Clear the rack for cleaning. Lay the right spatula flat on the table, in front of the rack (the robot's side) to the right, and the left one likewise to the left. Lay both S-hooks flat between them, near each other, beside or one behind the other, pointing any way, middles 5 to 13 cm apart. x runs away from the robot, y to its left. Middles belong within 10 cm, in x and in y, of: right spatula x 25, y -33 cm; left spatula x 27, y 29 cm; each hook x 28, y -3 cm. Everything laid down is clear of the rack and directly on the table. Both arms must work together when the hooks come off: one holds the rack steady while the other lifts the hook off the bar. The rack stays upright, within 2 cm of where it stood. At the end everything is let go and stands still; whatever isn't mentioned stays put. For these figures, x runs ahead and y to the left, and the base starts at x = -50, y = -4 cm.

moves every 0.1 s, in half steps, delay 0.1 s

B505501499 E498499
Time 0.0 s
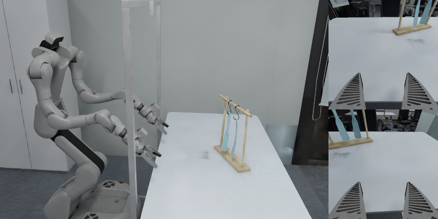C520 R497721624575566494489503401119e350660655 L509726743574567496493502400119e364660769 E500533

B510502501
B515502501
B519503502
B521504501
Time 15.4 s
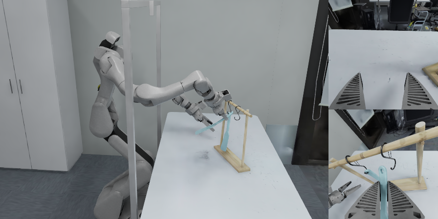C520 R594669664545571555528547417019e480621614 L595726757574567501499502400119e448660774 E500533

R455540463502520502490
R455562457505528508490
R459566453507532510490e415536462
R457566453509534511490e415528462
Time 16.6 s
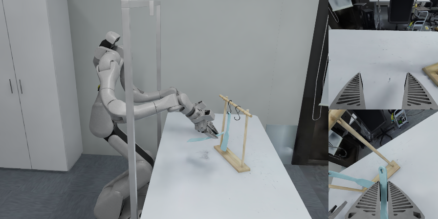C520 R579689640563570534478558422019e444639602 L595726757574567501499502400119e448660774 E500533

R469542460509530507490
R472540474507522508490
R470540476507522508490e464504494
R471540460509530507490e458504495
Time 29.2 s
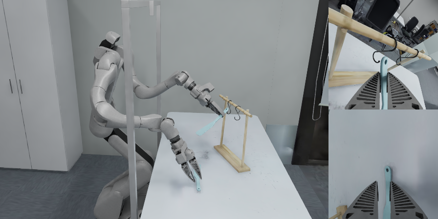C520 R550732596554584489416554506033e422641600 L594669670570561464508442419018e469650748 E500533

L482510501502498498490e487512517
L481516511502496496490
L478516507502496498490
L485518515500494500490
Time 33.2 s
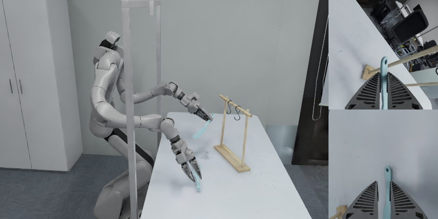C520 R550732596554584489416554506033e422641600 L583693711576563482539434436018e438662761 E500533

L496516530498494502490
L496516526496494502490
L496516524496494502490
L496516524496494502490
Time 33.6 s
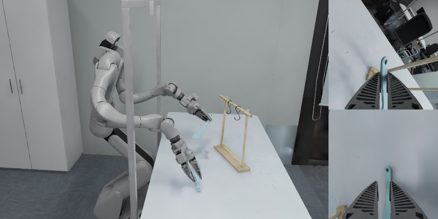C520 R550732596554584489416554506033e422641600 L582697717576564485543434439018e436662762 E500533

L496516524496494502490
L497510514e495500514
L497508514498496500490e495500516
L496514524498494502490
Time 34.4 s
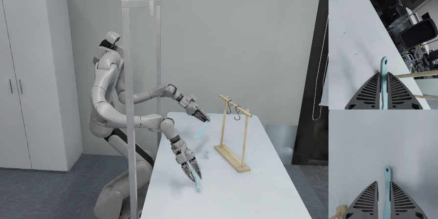C520 R550732596554584489416554506033e422641600 L581701727575565488549433445018e432663765 E500533

L494518526496494502490
L494518526496494502490
L495512514
L497512512498496502490
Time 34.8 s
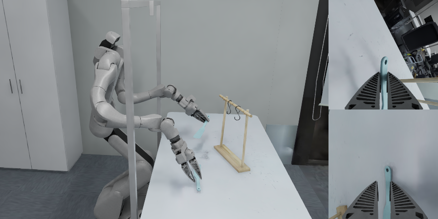C520 R550732596554584489416554506033e422641600 L581704732575565490552432448018e430663765 E500533

L495516520496494502490
L496518524496494502490e491500515
L494518524496494502490e491500517
L494520528498494502490
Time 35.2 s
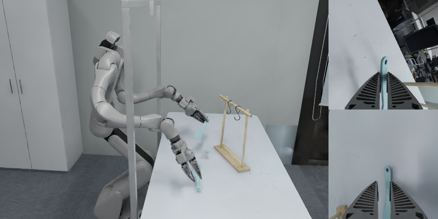C520 R550732596554584489416554506033e422641600 L580706736575566491554432451018e429663766 E500533

L494520528498494502490
L496518526496494502490
L496518526496494502490
L497512514
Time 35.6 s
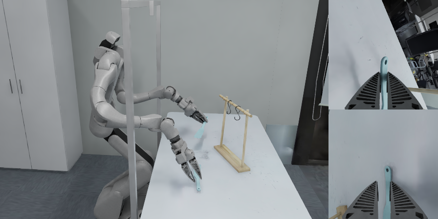C520 R550732596554584489416554506033e422641600 L580709741574567493557432454018e428663768 E500533

L495512514498496502490
L495514520496494502490
L494518524496494502490
L494518524496494502490
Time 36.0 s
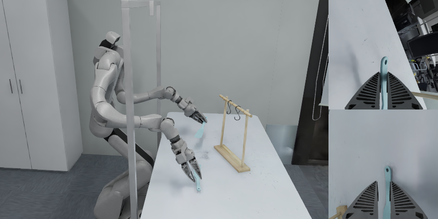C520 R550732596554584489416554506033e422641600 L579711746574567495559432457018e427663768 E500533

L496518524496494502490
L496518524496494502490e495500514
L496518524496492502490e495500514
L494518528498492502490
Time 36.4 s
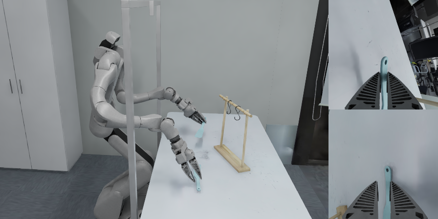C520 R550732596554584489416554506033e422641600 L578714751573568496562431462018e426662770 E500533

L494518524498494502490
L494518526496494502490
L494518526496494502490
L496518526498494502490
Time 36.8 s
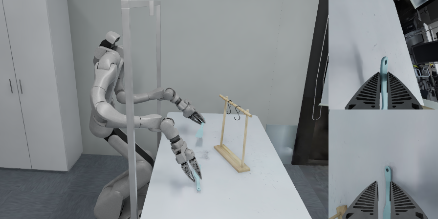C520 R550732596554584489416554506033e422641600 L577717757572569498564431466018e425662771 E500533

L496518524496494502490
L496518526496494502490
L496516526496494502490
L496516524496494502490
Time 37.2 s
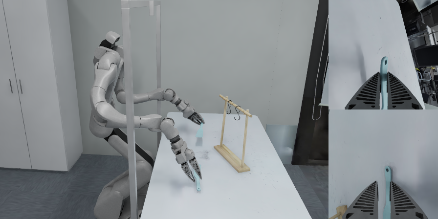C520 R550732596554584489416554506033e422641600 L577721762571570500567432470018e425662771 E500533

L496518524498494500490
L496518524498494500490
L494520526496494502490
L496518524496494502490e501498514
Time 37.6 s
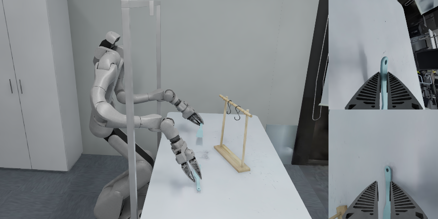C520 R550732596554584489416554506033e422641600 L576723767571570501568432473018e424662772 E500533

L496518524498494502490e501498514
L496518526498494502490
L496518526496494502490
L497514520
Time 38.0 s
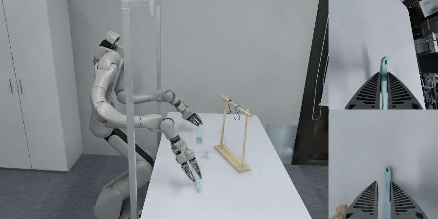C520 R550732596554584489416554506033e422641600 L575727771570571503570432478018e424662774 E500533

L499516514498496500490
L499524512
L499528512
L499528512500496502490
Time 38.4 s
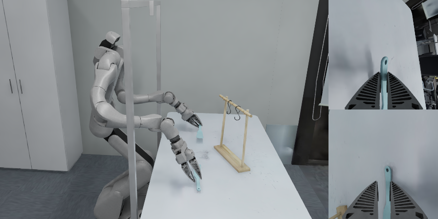C520 R550732596554584489416554506033e422641600 L575731774570572503571432480018e424662774 E500533

L499526514
L501524508
L498522506
L498520506
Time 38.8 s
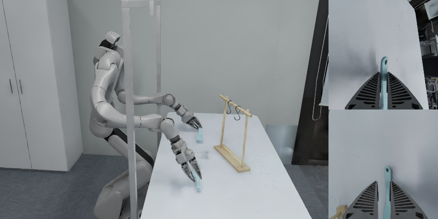C520 R550732596554584489416554506033e422641600 L574736775569572504571433481018e425662774 E500533

L500516506
L500510506500498500518
L500506504500498500518
L500502504500500500515e501498512
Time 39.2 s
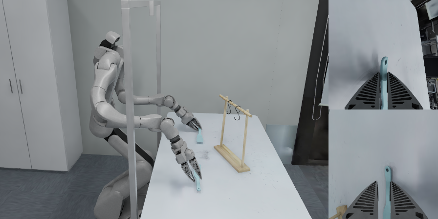C520 R550732596554584489416554506033e422641600 L574738776569572504571433481025e425662775 E500533

L500498502e501498512
L494488504
L488480501
L488474499
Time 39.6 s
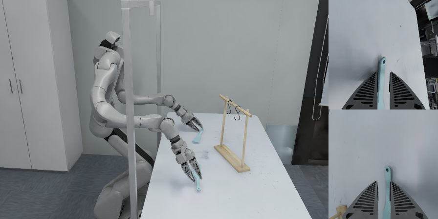C520 R550732596554584489416554506033e422641600 L574736776569572504571432481033e424662776 E500533

L486472497
L492482497
L496494496
L496502496
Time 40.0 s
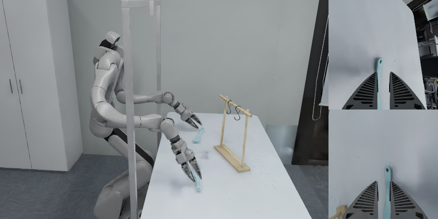C520 R550732596554584489416554506033e422641600 L573731776569572504571432481033e422662776 E500533

L496502498
L498502498
L498504498
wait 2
R506492506496496496500 L501496492504504498500
R513484513491492493500 L505488484508508497500
R522474527483484487500 L510476471516514493500
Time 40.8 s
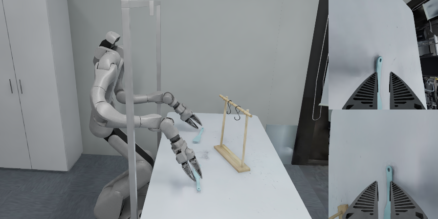C520 R551730596555582489417556503033e421641600 L573731774570571504571432479033e422662776 E500533

R530464536477480484500 L514466463519518489500
R535458542477478484512e501488488 L513464459521522489522
R539452541477478482512e505486488 L513462459523522488522
R546440533473476480507 L515460459523522488512
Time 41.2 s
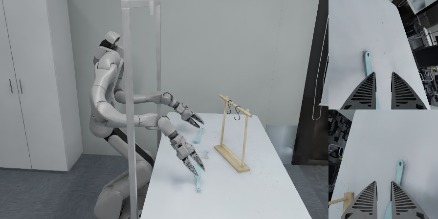C520 R558723605567572485426564479043e420640599 L576723765576565503560432459052e421661778 E500533

R543446539475476480500 L515462459523522488500
R543448541475478480500 L515462459523522488500
R541450541475478482500 L515462459523522488500
R543448543477476482500 L515460457523522488500
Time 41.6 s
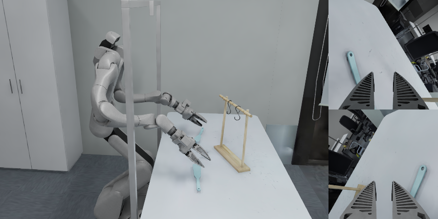C520 R565714611578561484439567457044e420639598 L578717756581559501548435442054e422661781 E500533

R543450545477476480500 L517460457523522488500
R539452543475476482500 L519458457523522488500
R539454543475476482500 L519456457523522486500
R541452541475476482500 L519456457523524486500
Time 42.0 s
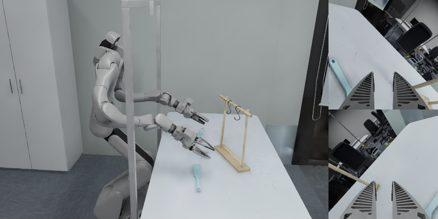C520 R573703620588547489457564436044e422640599 L581710746585553497533442425054e425660785 E500533

R539456541475478482500 L519458457523524488500
R539454541475478482500 L519456457523522486500e523496512
R539456543475476484500 L519456457523522486500e525496510
R539454541475476482500 L517460453523522488500
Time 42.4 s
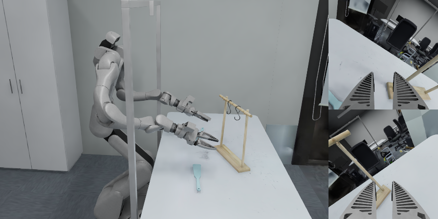C520 R581693629594533497478555419044e424641600 L584702737588547490515453413054e429659789 E500533

R539454539475476482500e513508507 L519456455523522486500
R539456541475476482500 L519456455523524486500
R537460542475478484500 L519456457523522486500
R537460542475478484500 L519456457523522486500
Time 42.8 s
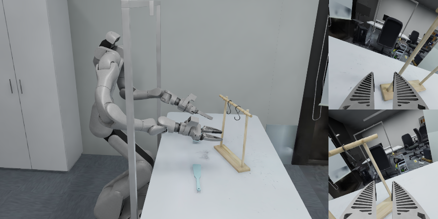C520 R589683638597521509499540408044e426642601 L587694726589542483497467406054e436657793 E500533

R539454541475476482500 L519456455523522488500
R539454541475476482500 L521456456525522488500
R541454541473478482500 L521454456523524486500
R541454539475478482500 L521454458523522486500
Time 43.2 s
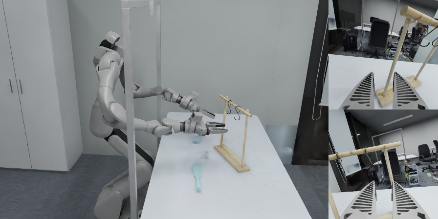C520 R596674648597511523520521404044e432642601 L590687716589539475480484403054e445654796 E500533

R539454539475478482500 L519456461523520486500
R530466528481484485500 L516464469517516489500
R521476519487490491500 L513472481511512491500
R511486511494494496500 L507484491506506496500
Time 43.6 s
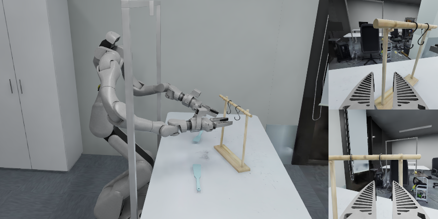C520 R602666655594505534534504406044e438641603 L592680708588536468466498406054e453650799 E500533

R506492504 L504492500
R502502500 L502496502
hold
hold
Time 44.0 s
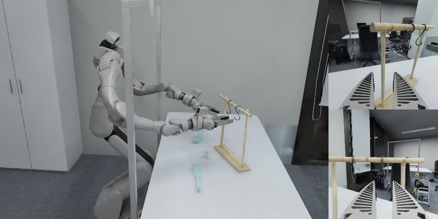C520 R603665656593504536536502407044e439641603 L593679708588535467465500406054e455649800 E500533

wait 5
L508510495
L516518493
L520522493
L514514493
L514514493
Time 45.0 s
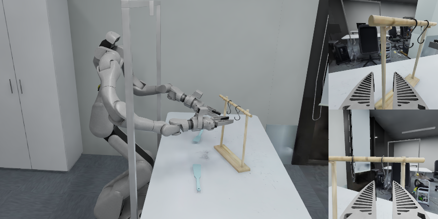C520 R603665656593504536536502407044e439641603 L596683707588535467465501406054e457649798 E500533

L517518491
L520520493
L518518493
L515516491
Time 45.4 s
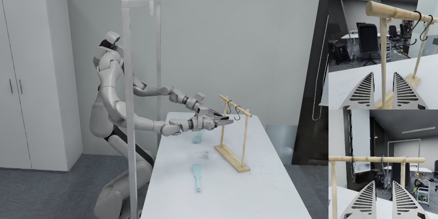C520 R603665656593504536536502407044e439641603 L599686706588535467465501406054e459649796 E500533

L513514491
L514512493
L512512493
L510508495
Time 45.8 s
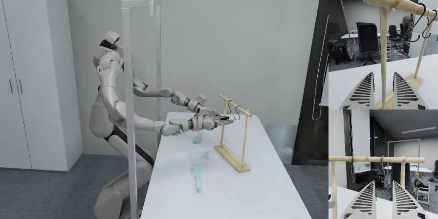C520 R603665656593504536536502407044e439641603 L601690705588535467465501406054e460649795 E500533

L508508495
L508508493
L508508493
L508506495
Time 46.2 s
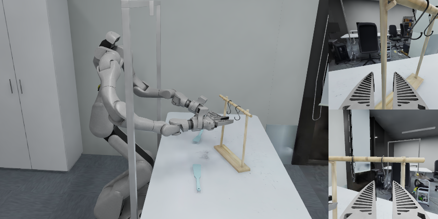C520 R603665656593504536536502407044e439641603 L603691704588535467465501406054e462649793 E500533

L508506495
L506506494
L506506494
L506508496
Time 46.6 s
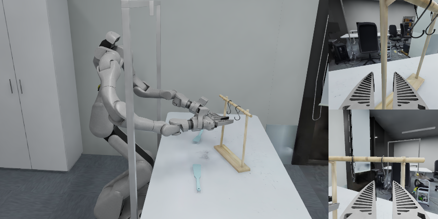C520 R603665656593504536536502407044e439641603 L604693703588535467465500406054e463649792 E500533

L506506496
L506506496
L506506494
L504504496
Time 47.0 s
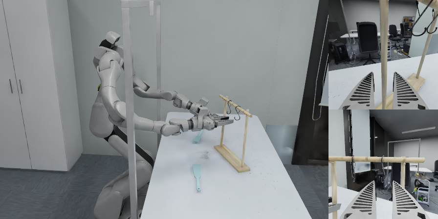C520 R603665656593504536536502407044e439641603 L605694703588535467465500406054e463649791 E500533

L504504496
L506506496
L506506494
L504502496
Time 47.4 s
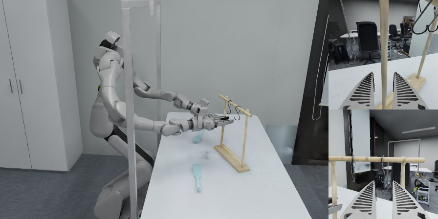C520 R603665656593504536536502407044e439641603 L607696703588535467465500406054e464649791 E500533

hold
hold
hold
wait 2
L500500498500502500460
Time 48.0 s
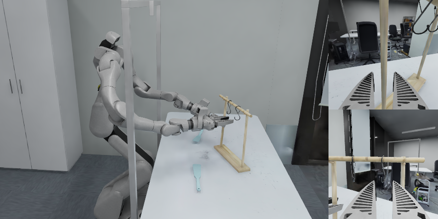C520 R603665656593504536536502407044e439641603 L607696702588535467465500406054e465649790 E500533

L500500498500502500460
L500502502500500500466
L500502502500500500484
L500502502500500500485
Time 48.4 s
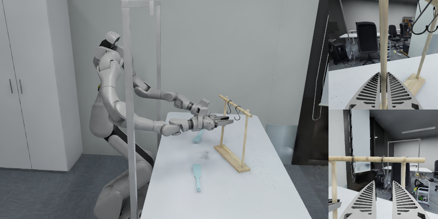C520 R603665656593504536536502407044e440641603 L607695702587535466464500407016e465649790 E500533

L500502502500500500485
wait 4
R516500505
R531500508
R553496516
R567496520502502498500
